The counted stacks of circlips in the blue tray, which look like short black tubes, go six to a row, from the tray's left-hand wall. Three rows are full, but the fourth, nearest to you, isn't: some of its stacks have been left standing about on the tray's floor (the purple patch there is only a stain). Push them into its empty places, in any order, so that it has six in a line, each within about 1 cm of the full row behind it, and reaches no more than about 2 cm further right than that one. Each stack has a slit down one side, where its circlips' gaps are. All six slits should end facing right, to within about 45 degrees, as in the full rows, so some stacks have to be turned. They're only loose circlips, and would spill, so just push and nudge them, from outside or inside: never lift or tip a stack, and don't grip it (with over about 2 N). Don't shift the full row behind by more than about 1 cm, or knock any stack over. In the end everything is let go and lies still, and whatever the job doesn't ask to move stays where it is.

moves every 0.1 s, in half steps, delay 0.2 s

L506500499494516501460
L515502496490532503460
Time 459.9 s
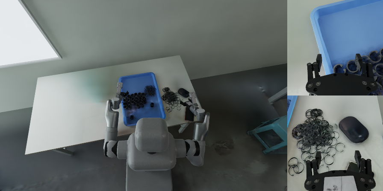C562 R596809401479559578597501525071e598796276 L456810427510561579599500487070e436795302

L515500496489534507468
L525502493489534507487
L540504489489536507500
L544504487489536509500
L554504486489536509500e452444545
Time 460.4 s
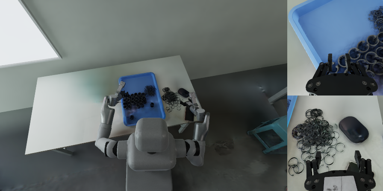C562 R596809401479559578597501525071e598796276 L464811424531569566590500457026e423787309

L558502487491536509500e462444548
L558504487491536511500
L560504485491536511500
L562502485493536509500
L562504487495536511500
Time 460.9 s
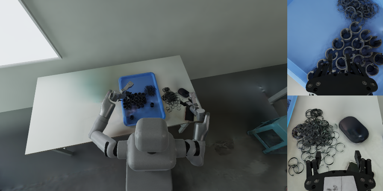C562 R596809401479559578597501525071e598796276 L480812419545577545571499430026e416775320

L562504485495536511500
L564502485495538511500
L558502487494536513500
L558502487494536513500
L556502488497538512500
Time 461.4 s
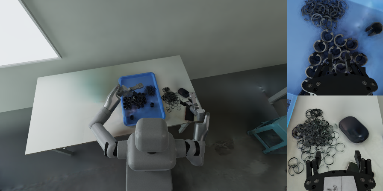C562 R596809401479559578597501525071e598796276 L496814413549584524544500410026e420764333

L552502490499536512500
L545504491498536514500
L543502491498536514500e547450546
L539502493500536514500e547448542
L533502494502536514500
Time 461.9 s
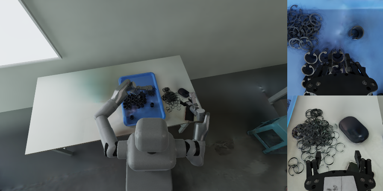C562 R596809401479559578597501525071e598796276 L510815409545589505511499401026e430755345

L529502495502536514500
L527502495502536514500
L516500500501520508500e534464518
L514500500501520508500e532460516
L506502503505528513500
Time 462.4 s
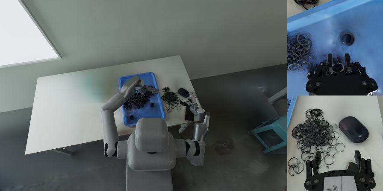C562 R596809401479559578597501525071e598796276 L518815406536593493482500402026e443746352

L512498497503522508500
L508500499503522508500
L508502499505530511500
L510500499505520507500e531468508
L508498501505522507500e532464506
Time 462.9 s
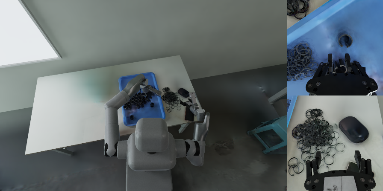C562 R596809401479559578597501525071e598796276 L519816406526596489459500409026e451740355

L495500505509532513500
L506500501509536513500
L506500501507536511500
L504500500509536511500
L500500502511536511500e528472501
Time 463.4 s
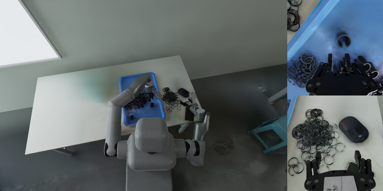C562 R596809401479559578597501525071e598796276 L521816405515598488435501424026e459735356

L502498500509536509500e522470501
L495498505511536509500
L498498504511536507500
L500498502511536507500
L502498500511532505500
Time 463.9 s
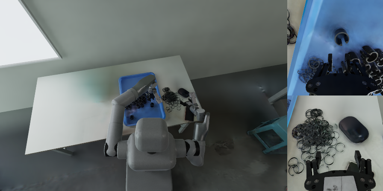C562 R596809401479559578597501525071e598796276 L520816406504600494414501449026e465730356

L500500500509528505500e502472500
L496500500504516502500e502478498
L494498503
hold
hold
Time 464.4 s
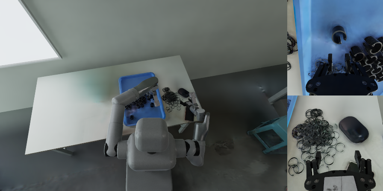C562 R596809401479559578597501525071e598796276 L521816406501600499406500466026e465727355

hold
L500516502502498500500
L500534504502496500500
L498550500
L498550498
L498534496
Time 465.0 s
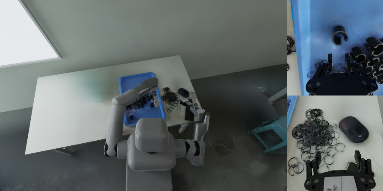C562 R596809401479559578597501525071e598796276 L520822407501600501406501465026e466729355

L501528494
L503526492
L503522492
L503512490
L506508487
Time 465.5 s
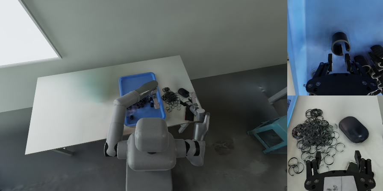C562 R596809401479559578597501525071e598796276 L521829406501600500406501465026e467733355

L503506488
L503502490500506500500
L503500490500512500500
L503500492500510500500
L503500492500512500500
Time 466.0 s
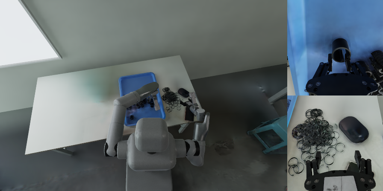C562 R596809401479559578597501525071e598796276 L522830403501600500405501469026e467733355

L505500491500518500500
L503500492500512500500
hold
hold
hold
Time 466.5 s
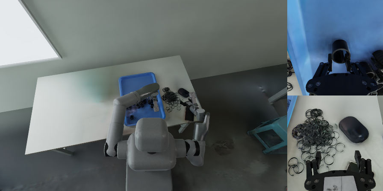C562 R596809401479559578597501525071e598796276 L523830401501600500403501478026e467732355

hold
L505500495500502502500
L512500487500504502500
L523500477500514500500
L528500469500524500500
L526500469500534500500
L523500473500538500500
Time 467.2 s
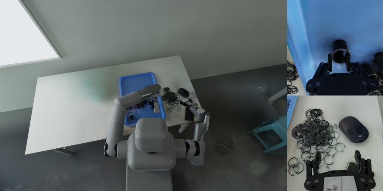C562 R596809401479559578597501525071e598796276 L526830397500600500401500487026e468731355

L519500476500538500500
L517500476500540500500
L513500475500540500500e494512501
L511498477500538500500e492518501
L515500474496536498500
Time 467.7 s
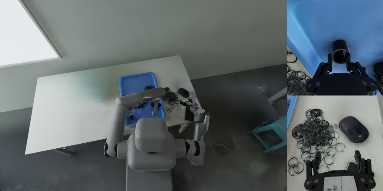C562 R596809401479559578597501525071e598796276 L530830392499600501403499524026e469730355

L513500475498538500500
L509502477500538500500
L507500477498538500500e490518501
L503500478498538500500e486522500
L507502475498536498500
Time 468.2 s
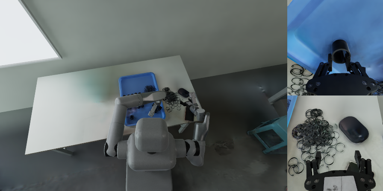C562 R596809401479559578597501525071e598796276 L531830387499600501417499556026e468732355

L505500474498538498500
L503500476498538500500
L501500478498538500500
L501500476496538498500
L499502476496536498500e498482502
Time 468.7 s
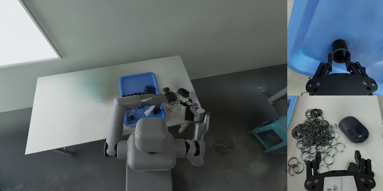C562 R596809401479559578597501525071e598796276 L531830383499600501442499582026e465734355

L496500479498538500500e502468502
L491498487502540502500
L490500485500538502500
L490500485500538500500e510448499
L487498488500538500500e514440498
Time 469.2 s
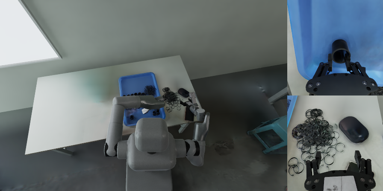C562 R596809401479559578597501525071e598796276 L530830378500600499475501597026e464729355

L481498494502540502500
L483498492502538502500
L483500492502538502500
L483500492500540500500
L478500495500538500500
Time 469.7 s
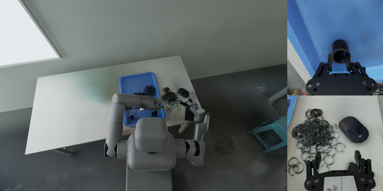C562 R596809401479559578597501525071e598796276 L527830376500600499510501599026e465720355

L478498497502538502500e480496502
L475498503502538502500e473504503
L484500498496536498500
L477502507498538498500
L472500519500538500500
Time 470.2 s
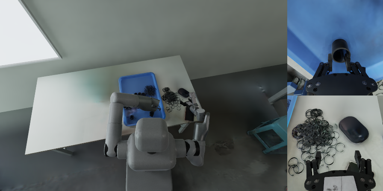C562 R596809401479559578597501525071e598796276 L522830375499600500545501589026e463716354

L468500530500532502500e484496500
L469498545500528500500e486502500
L476500552500516498500
L478500554502508500500
L488500533
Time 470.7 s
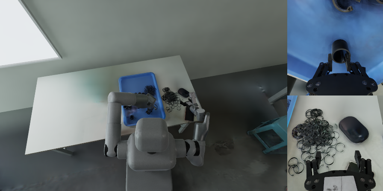C562 R596809401479559578597501525071e598796276 L515830384499600500568501573026e460714354

L491502527500498500500
L492502531498496500500
L492502533
L495502526500496500500
L496502520500494500500
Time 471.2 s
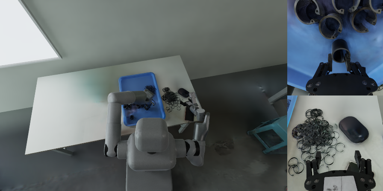C562 R596809401479559578597501525071e598796276 L512829393499600500568500574026e460716355

L496502516
L497504510
L499504510500496500500
L497502510
L499502508500496500500
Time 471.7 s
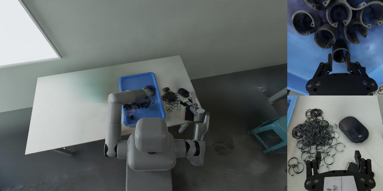C562 R596809401479559578597501525071e598796276 L511830397499600500565500576026e461717355

L499502508
L499502508498496500500
L500502504
hold
hold
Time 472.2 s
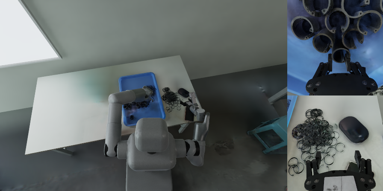C562 R596809401479559578597501525071e598796276 L510829399499600500562501578026e461718355

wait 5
L508502497
L515504492
L517488490
L517470490
L513456495502492498500
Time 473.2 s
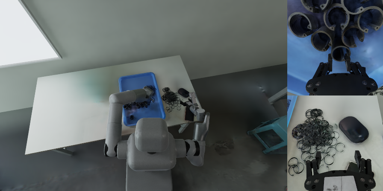C562 R596809401479559578597501525071e598796276 L512830397499600499562501578026e462718355

L506450497502484498500
L493456495500480500500
L481466492500478500500
L460476479502476500500
L445480469502476500500
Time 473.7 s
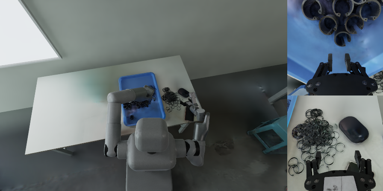C562 R596809401479559578597501525071e598796276 L512820395499600499551501586026e458712354

L462486477500486500500
L462490477500488500500
L449492470500484500500
L441492467500484500500
L441494467500486500500
